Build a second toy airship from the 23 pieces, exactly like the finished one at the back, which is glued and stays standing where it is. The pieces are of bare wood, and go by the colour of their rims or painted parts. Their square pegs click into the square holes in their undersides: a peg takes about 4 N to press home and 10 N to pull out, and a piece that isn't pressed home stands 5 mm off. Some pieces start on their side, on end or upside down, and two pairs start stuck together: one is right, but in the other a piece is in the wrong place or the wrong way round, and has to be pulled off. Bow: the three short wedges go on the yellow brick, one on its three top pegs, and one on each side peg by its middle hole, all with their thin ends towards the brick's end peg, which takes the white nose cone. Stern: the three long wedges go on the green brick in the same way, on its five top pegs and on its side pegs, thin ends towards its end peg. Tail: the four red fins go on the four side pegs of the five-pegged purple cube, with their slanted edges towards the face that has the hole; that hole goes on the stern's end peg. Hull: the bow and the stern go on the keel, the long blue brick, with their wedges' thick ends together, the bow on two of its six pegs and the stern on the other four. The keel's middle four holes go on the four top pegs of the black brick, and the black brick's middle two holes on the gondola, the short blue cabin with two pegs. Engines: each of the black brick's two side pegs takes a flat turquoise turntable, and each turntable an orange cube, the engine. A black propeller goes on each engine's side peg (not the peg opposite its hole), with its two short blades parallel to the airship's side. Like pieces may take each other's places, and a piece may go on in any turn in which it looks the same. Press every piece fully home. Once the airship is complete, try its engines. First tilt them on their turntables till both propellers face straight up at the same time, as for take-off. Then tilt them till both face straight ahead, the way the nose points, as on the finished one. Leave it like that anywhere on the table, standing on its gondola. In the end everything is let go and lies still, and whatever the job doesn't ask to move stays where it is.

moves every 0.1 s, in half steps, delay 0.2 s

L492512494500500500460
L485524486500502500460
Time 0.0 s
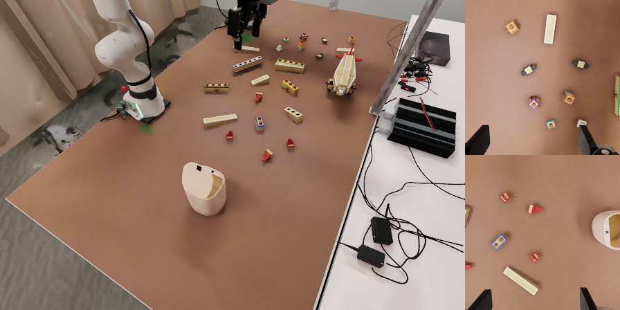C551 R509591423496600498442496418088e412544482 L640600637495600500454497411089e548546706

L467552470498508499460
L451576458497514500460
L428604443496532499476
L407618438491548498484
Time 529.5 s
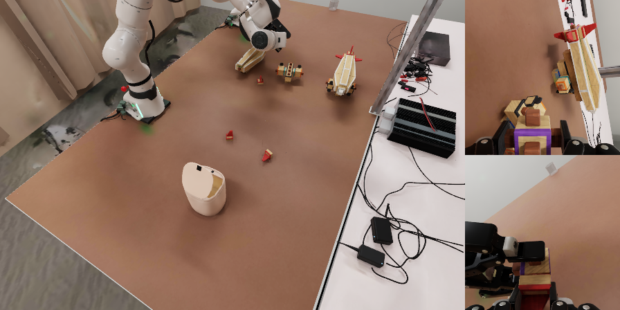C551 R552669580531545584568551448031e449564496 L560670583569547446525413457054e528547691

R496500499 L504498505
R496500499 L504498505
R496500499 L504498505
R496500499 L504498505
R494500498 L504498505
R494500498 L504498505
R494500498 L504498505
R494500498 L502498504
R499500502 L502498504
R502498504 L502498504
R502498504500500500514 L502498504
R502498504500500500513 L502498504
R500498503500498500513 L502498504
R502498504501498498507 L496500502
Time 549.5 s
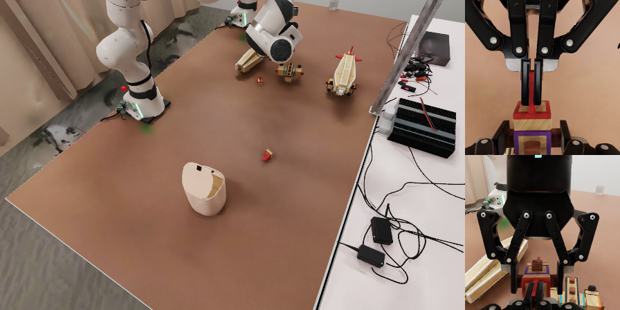C551 R550649525514544588599494487006e438556478 L550659530494591458401499513054e548564670

R507502500 L508504509
R508500499 L510504507
R508500499 L510502507
R508498499 L510502507
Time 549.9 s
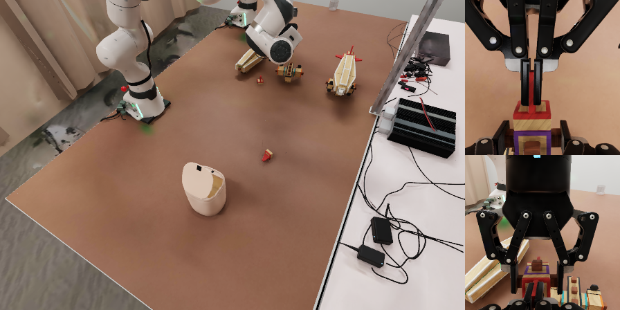C551 R549649525514544589599495487006e438557477 L550659530494591459401499512054e548564669

R508498499 L508502506
R506498499 L505500506
R502496497 L504500505
R500496497 L499500504
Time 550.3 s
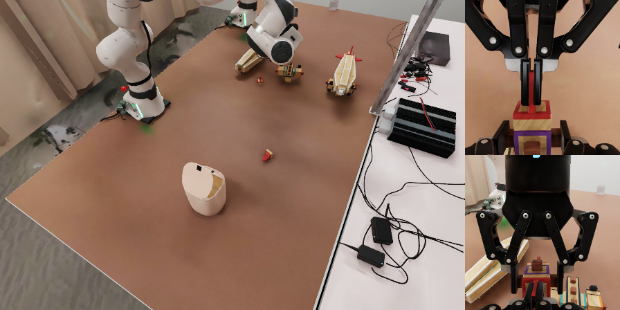C551 R550650525513544589599495488006e439557477 L551660530495591459401500512054e548564669

R498496496 L499500504
R498496496 L499500504
R498496496 L499500504
R497496498 L499500504
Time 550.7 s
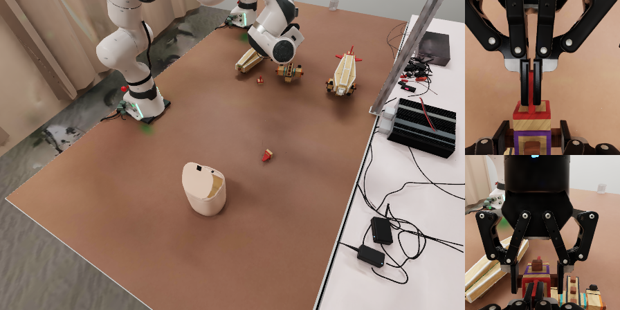C551 R551650525513545589599496488006e440558477 L551660530495591459401500512054e548564669

R497496498 L499500504
R497498498 L499500504
R498498496 L498500503
R498498496 L498502503
R498500499 L498502503502502501514
R498502503502502501494 L498502503502502501513
L498502503502502501513
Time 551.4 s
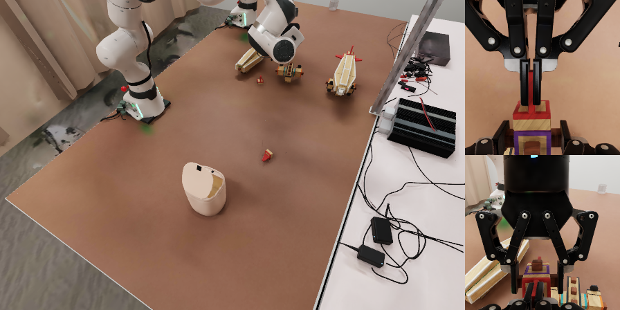C551 R551649525512545589599496488006e440558477 L551659530495591459401500512054e548564670

L500500500500502500507
R497496490 L503488490
R496490479499502502494 L504484488
R490474447494508515494 L505472494
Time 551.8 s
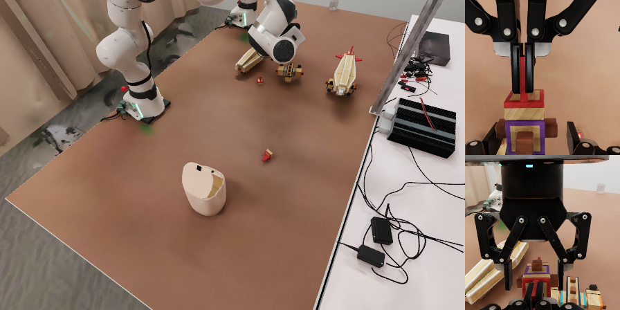C551 R551649525513544589599497487006e440558477 L551662532495592462401499512067e547563670

R484460418488514526494 L506462499
R476450399478524543494 L504434518
R468444393470532557494 L501410536
R460446400465542564494 L470466557518492503500
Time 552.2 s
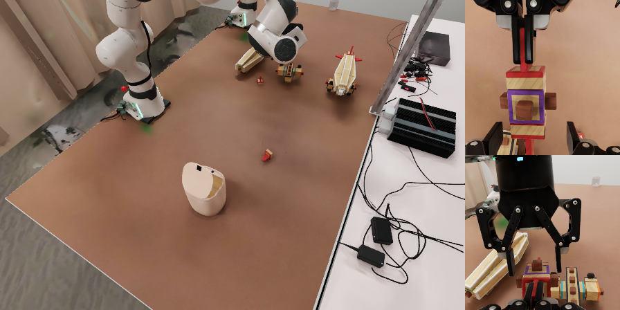C551 R551646516513548587598506482006e438556476 L552658532496592460401501513067e547562671

R454450408462546564494 L437530570534484505500
R449458412460552563494 L414602558544478505482
R445464414462554561494 L406648535545478504483
R441468416462560557494 L420676513544478501484
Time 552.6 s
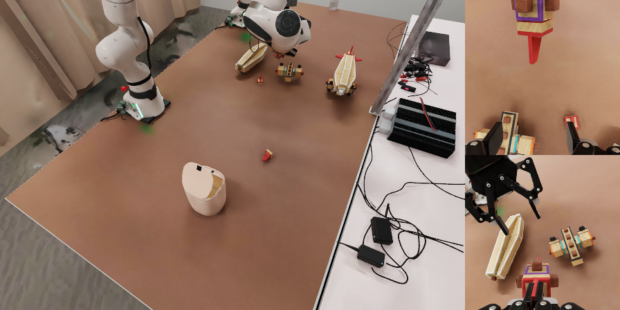C551 R546637498511566574585533458006e430552478 L548653540497595469400500510066e545559675

R438470416462562554494 L435690494543476500500
R432472417461564548494 L458676476533480500500
R426472419461566546494 L475660466523484500500
R419474422460568540494 L490622463513490500500
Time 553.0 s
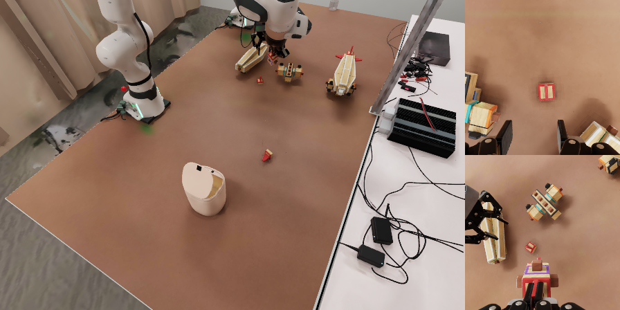C551 R538631482509583555552543427006e422547482 L536676549499600492400499500049e542565666

R410478423460570537494 L500588467506492499500
R402482427459572532494 L503554470501494498500
R397484428458574529494 L503534472500494497500
R390486427459574522494 L499520474498496496500
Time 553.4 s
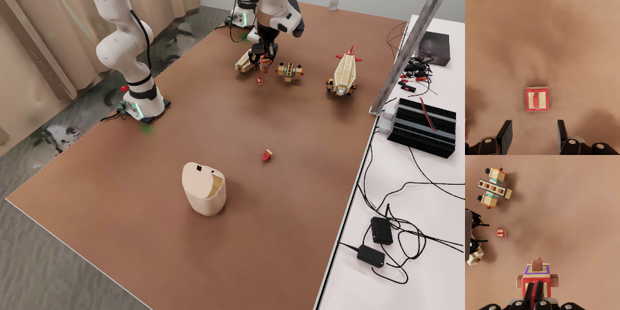C551 R528626467505594533510533406006e414544485 L533694548498600501400498497049e542576656

R384486425457574518494 L496516475498496496500
R381490428464560511494 L495514476498496496500
R384492431471546506494 L495516476498496496500
R405498446480528500494 L497516478
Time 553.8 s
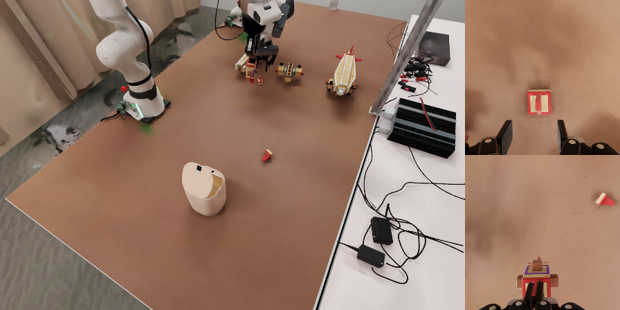C551 R514621453500599510467510406006e404542490 L534695547498600501400498496049e543578655

R424504461488514499494 L498516479
R453510482492502497494 L497516480
R475514496 L498514483
R489516504497494498494 L498508489
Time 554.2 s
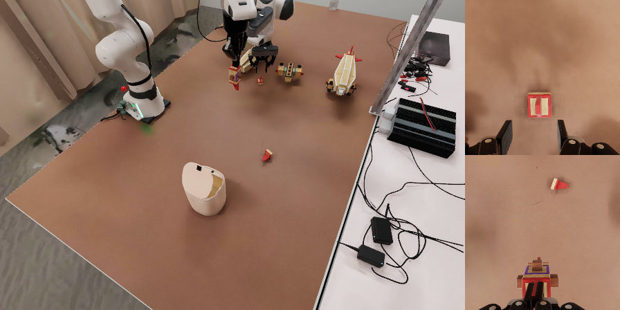C551 R500618444498600501450500413006e395541494 L534696546500600501400500495049e542579654

R498516506497494498494 L502504494
R498516506497494498494
R498512506497494498494 L502496501
R497506508497494498494 L500494503
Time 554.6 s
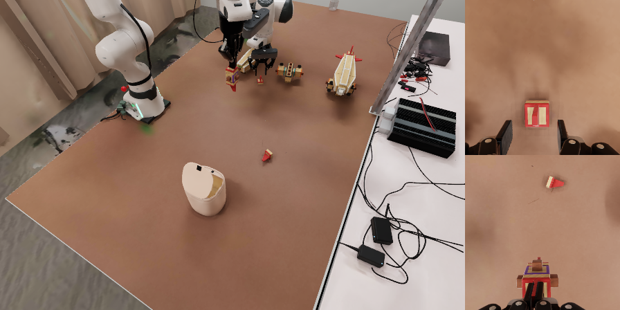C551 R498619443498600501449500414006e393541495 L533698544500600500400500495049e541581653

R497500508498494499494 L499496504
R498496506 L499496504
L499496504
L499496504
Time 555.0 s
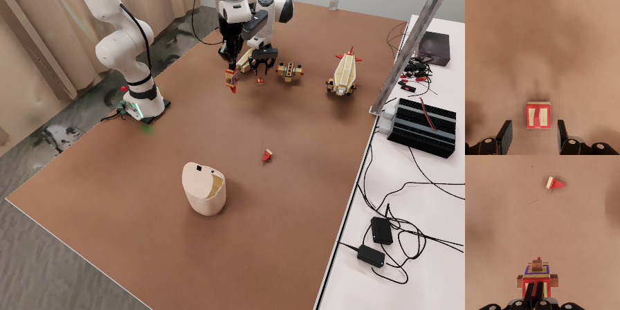C551 R498621444499600499451499413006e392541496 L533698544500600500400500494049e541581653

L499496504
R502502497 L499496504
R502502497 L499496504
R502502497 L499496504
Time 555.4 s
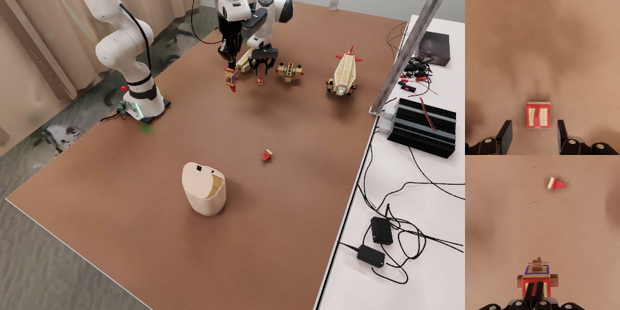C551 R498620444500600499452499412006e391541496 L533698544500600500400500494049e541581653

R502502497 L498498506
R502502497 L498498506
R502502497 L498500506
R502502497 L498500506
R502502497 L498500506
L497516508
L497532508502498501500
L499546504
R503498500 L501556498
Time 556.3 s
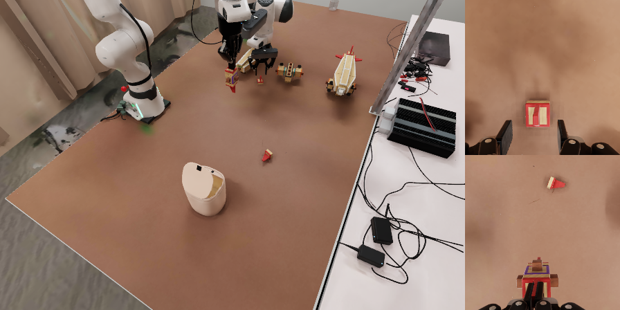C551 R498620444499600499452499412006e391541496 L533698545500600500400500495049e541581653

R503496500 L503560490
R503496500 L505562486
R503496500 L506554485
R503496500 L505544484
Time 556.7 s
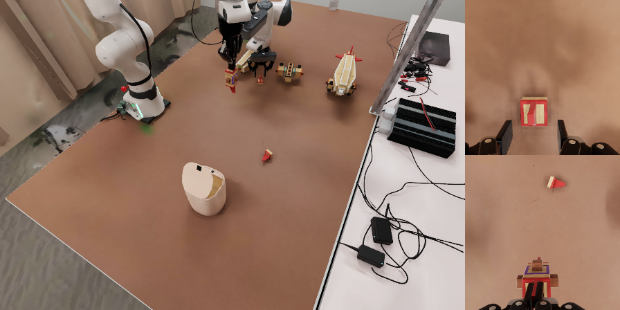C551 R498621444499600499452499412006e392541496 L532703547500600502400500495049e541582652

L506530482
L506520482
L507516480
L507514480
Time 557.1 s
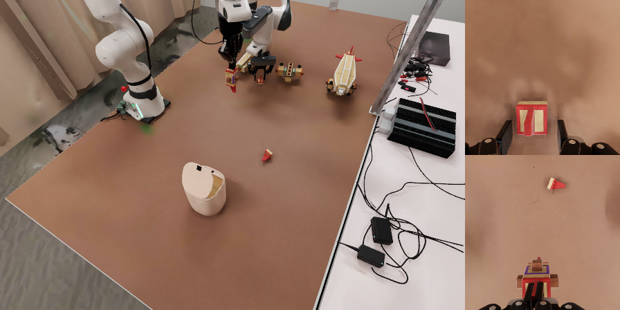C551 R498620443500600499452499412006e392541496 L532708547499600502400499495049e542585651

L507514480
L507514480
L505514484
L502512484
L500508487
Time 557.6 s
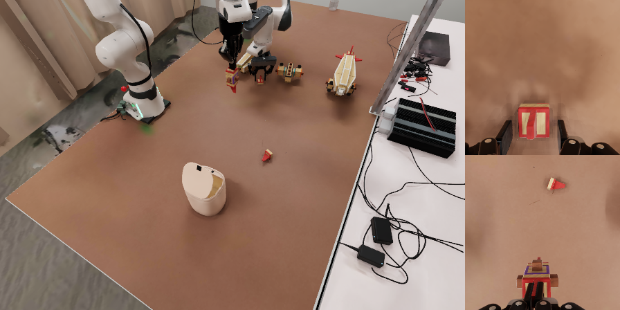C551 R498620443499600499452499412006e392541496 L533709547499600501400500494049e542585651

L497504490
L498500493
hold
L502496501
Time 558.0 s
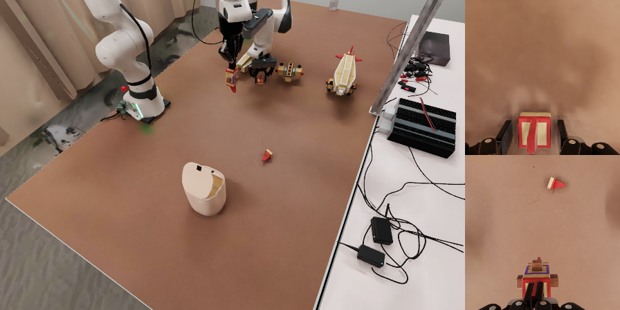C551 R498620443499600499452499412006e392541496 L533710545499600500400499494049e542587650

L502498504
L502498507
L502498507
L501498506
L501498506
L501498506
L501498506
L501498506500500500460
L501498506500500500460
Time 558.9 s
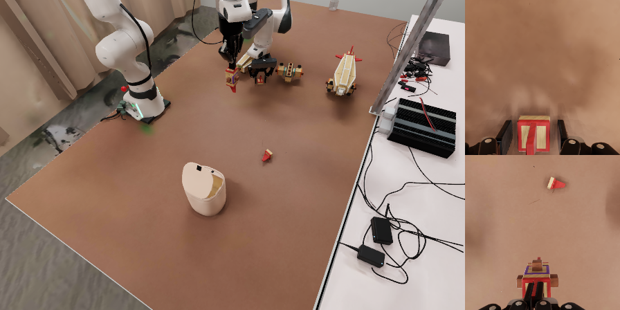C551 R498620444499600500452499412006e392541496 L533710544500600500400500494049e542587650

L499498504500500500460
L499498504500500500469
L499498504500500500469
L499498504500500500469
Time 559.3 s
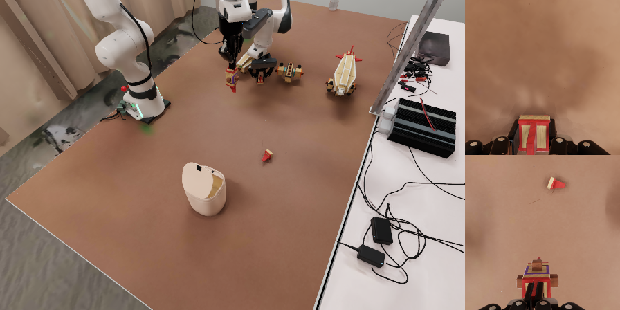C551 R498620444499600500452499412006e392541496 L533710544500600500400500494031e542587650

L499498504
L499498504
L499498504
L499498504
L499498504
hold
R508504513
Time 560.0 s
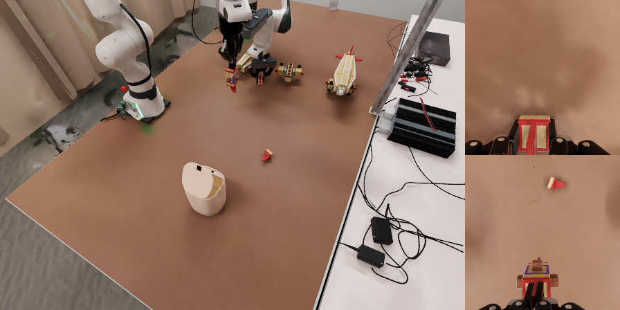C551 R498620444499600500452499412006e392541496 L533710545500600500400500494031e542587650

R515508526
R535516556505502496494 L502484497
R552526581510502493494 L502470497
R576540615522506487494 L503432500
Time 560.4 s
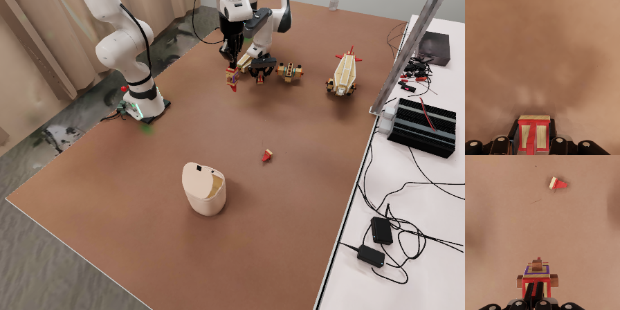C551 R499620445499600499453499412006e392541496 L533710545500600501400500494031e542586650

R592552634532506481494 L502400501499498502490
R599564644540508477494 L512362507489480512490
R598568646542508477494 L523336512477462520490
R596568645542510477494 L536324522469446532490
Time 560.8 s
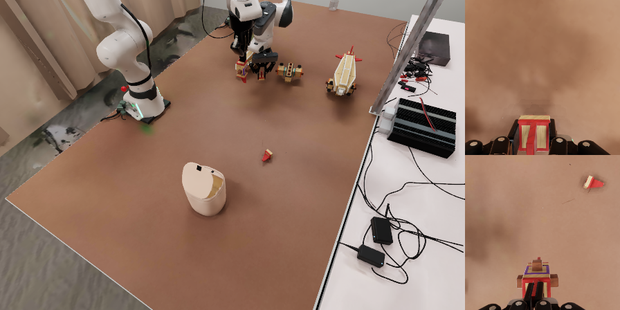C551 R509624462505599511455512411006e395541495 L535701543501600498400501492031e542581653

R596566645542508477494 L550322527464436538490
R596560645544506475494 L554326531464434545490
R595556644545504474494 L554330528464432548490
R594548641545504474494 L553334520466434552490
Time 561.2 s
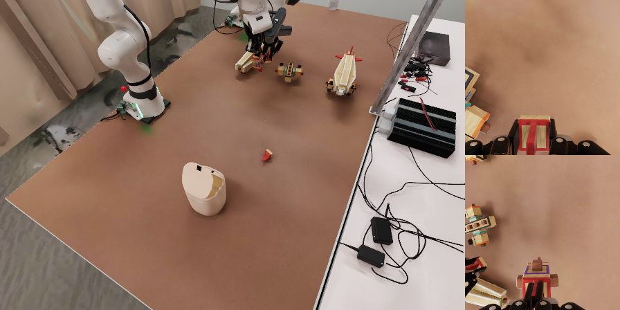C551 R524633486516593532456536418006e401541493 L541674543490598481407484468031e545566667

R596542639545506474494 L554334511466434555490
R586522622537506478494 L553336500468438559490
R578506606529508482494 L556336489468440563490
R562484571520508487494 L536382465473454552490
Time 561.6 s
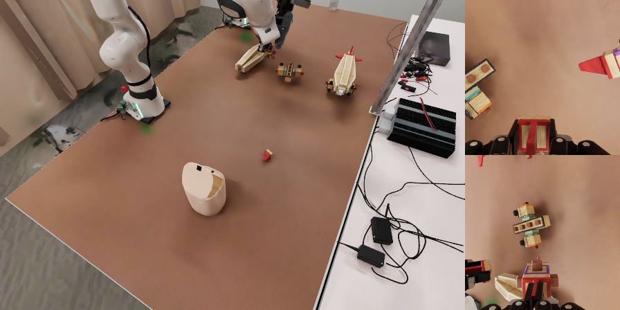C551 R538639510527580554463560429006e410543492 L551649546476588459432454442031e546554684

R551470546512508491494 L518428443479468542490
R537470520505508494494 L491474436485482526490
R528476509504508495494 L478498429488490519490
R520486503504510498494 L478504433489496514490
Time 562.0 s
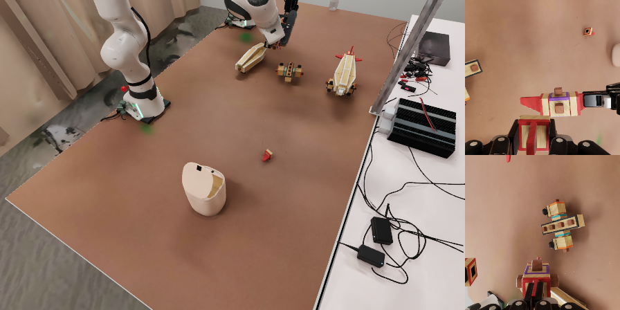C551 R545638522530573561467568435006e416544492 L558633546469577444460436435031e545550691

R516496499504510501494 L482500437490498513490
R512500497504510501494 L490490443489498512490
R512500497504510501494 L497480448490498510490
R512500497504510501494 L499476452490498510490
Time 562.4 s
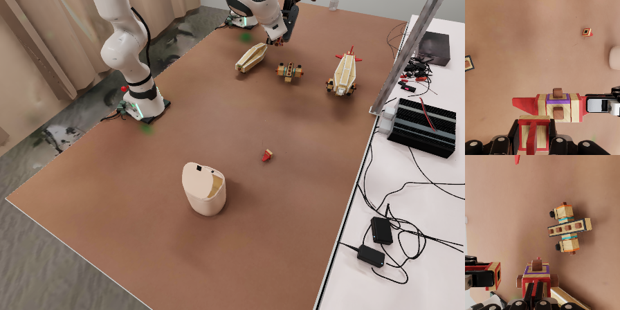C551 R547635524531573561468569434006e416544493 L556637543468575443464434434031e546551689

R512500497504510501494 L498474453490498510490
R511502496503510502494 L496476455490498510490
R508502496502508501494 L495476456491500508490
R504502498 L497478460491500508490
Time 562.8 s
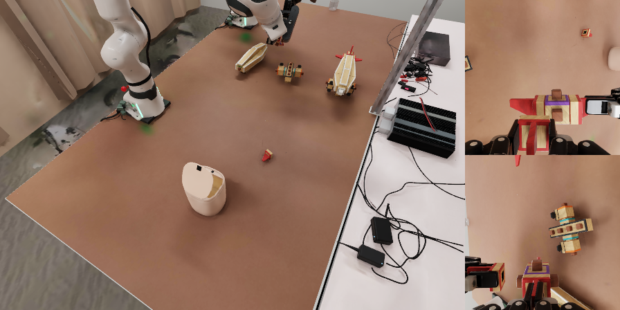C551 R547635524532572561467569436006e416544493 L556637542468575442464434434031e547552688

L500482467492500507490
L503486480495500504490
L502492491
L500494500
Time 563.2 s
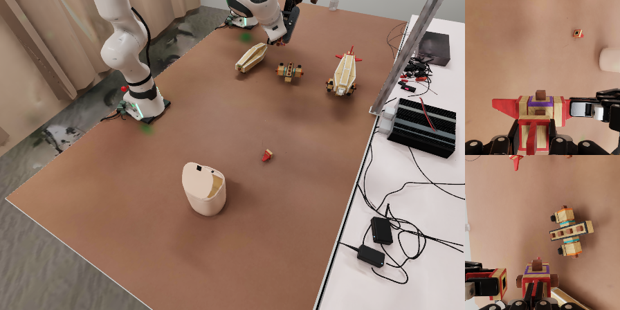C551 R548636524534572561465570437006e416544493 L555635537466572440467431436031e549553686

L499496504
L500498507
L500500507
L500500507
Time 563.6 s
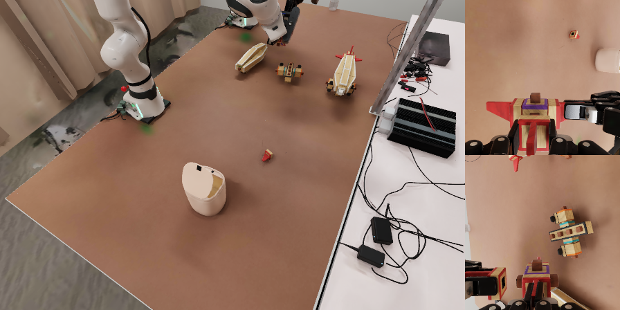C551 R549636523534572561465570437006e416544492 L555634536465571439468430437031e550554685

L500500507
L500500507
L500500507
L500500507
L500500507
L499504504500498497490
L497508500501498496490
L496512499
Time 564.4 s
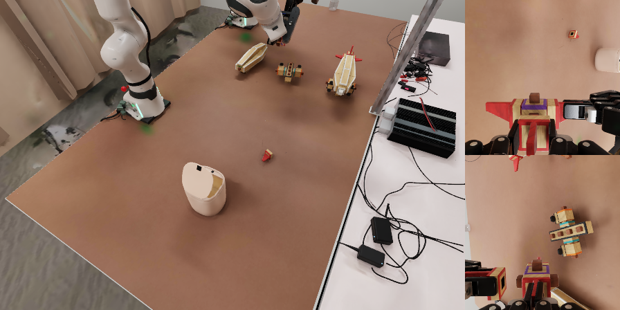C551 R549636523534572561465570437006e416544492 L555634536465571439467430437031e550554685

L495514496
L497516498
L501516496
L504516495
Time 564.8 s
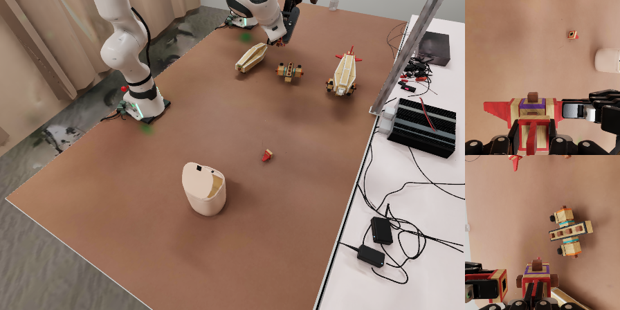C551 R548636523534572561465569437006e416544493 L554634535466571438466430437031e549554685

L504516495
L505518494
L503518492
L503518492
L504518491
L504518491
L506518492
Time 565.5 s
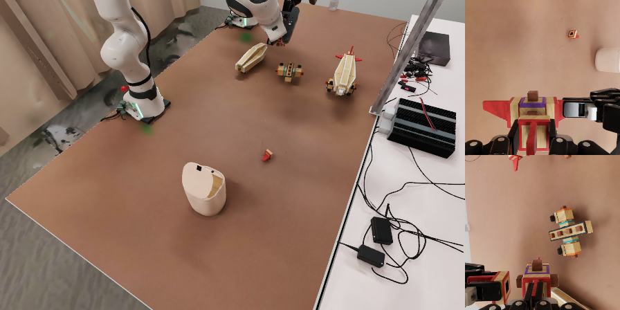C551 R548636523534572561465569437006e416544493 L553635535466571438466430437031e549554684

L506520492
L507520490
L504518491
L504514491
L502506491
L503500492
L503496492
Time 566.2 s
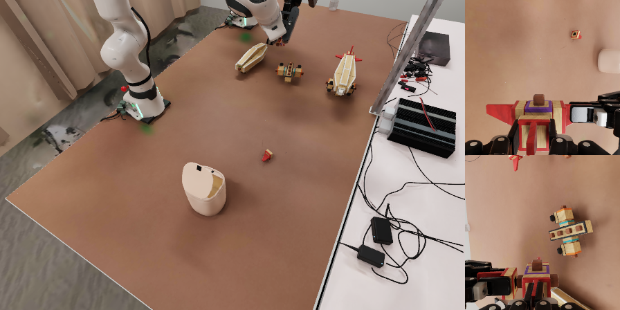C551 R548636523534572561465569437006e416544493 L553638535467572439466430437031e550555683

L503496492
L502498491
L503498490
L501500488
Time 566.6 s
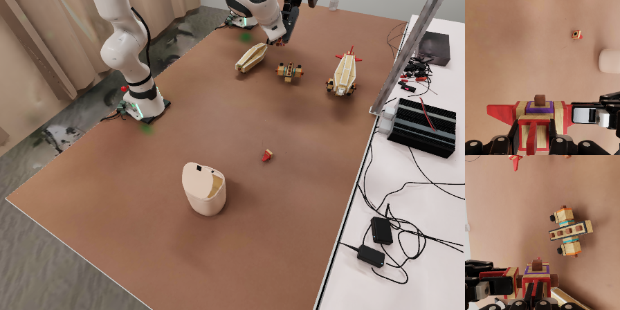C551 R548636523534572561465569437006e416544493 L553639534467572439466431437031e550555683

L500502487
L498502489
L500502490
L500500490
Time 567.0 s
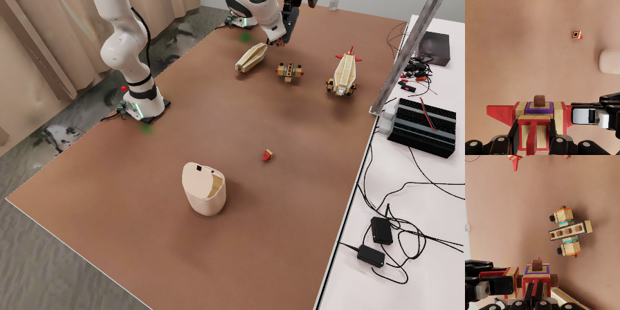C551 R548636523534572561465569437006e416544493 L553639534467572439466431436031e550555683

R503498502 L500500490
R503498502 L500500490
R502498504 L500500493
R502498504 L499500494
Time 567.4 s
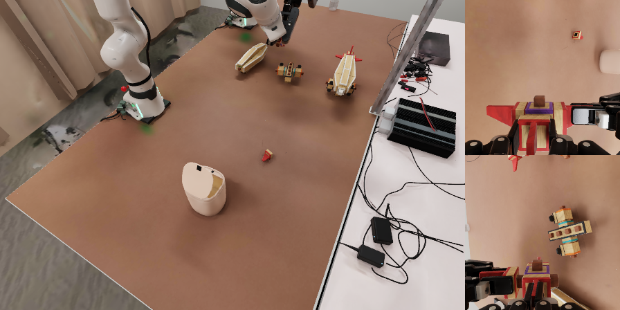C551 R548636523534572561465569437006e416544493 L553639534467572439466431436031e550556682

R501498506 L499500494
R502498507
R502498507
R501498508
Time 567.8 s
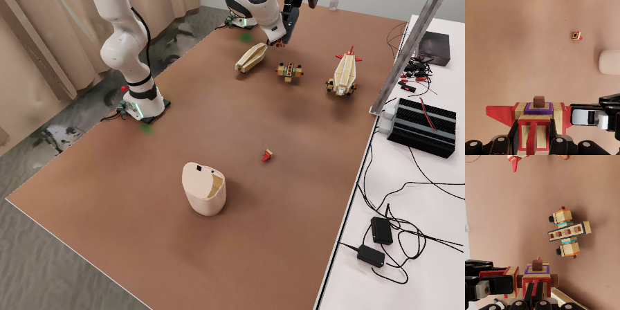C551 R548636522534572561465569437006e416544492 L553639533467572439466431436031e550556682

R501498508
R501498508
R501498508 L502494507
R502498504 L506488515
L512478521
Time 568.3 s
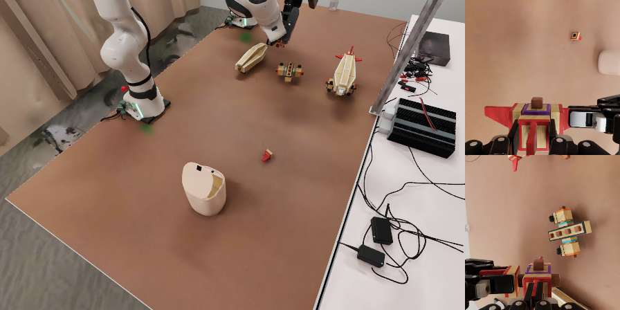C551 R548636523534572561465569437006e416544493 L553639532467572439466430437031e551556682

L516468529496502502490
L516468529
L516468532
R500504497 L508474529
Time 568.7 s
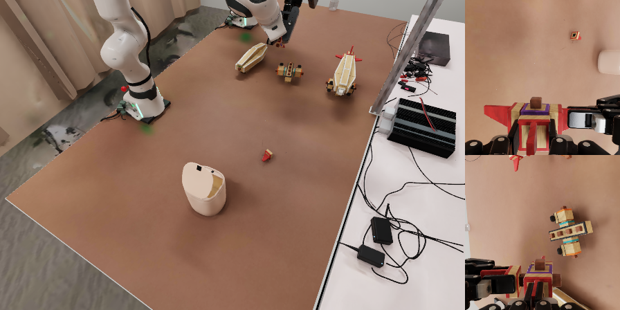C551 R548635523534572561465569437006e416544493 L554638532467572439467430437031e551556682

R500504487 L498480526
R502504484 L490486523
R502504484 L488488519
R501504486 L490492517
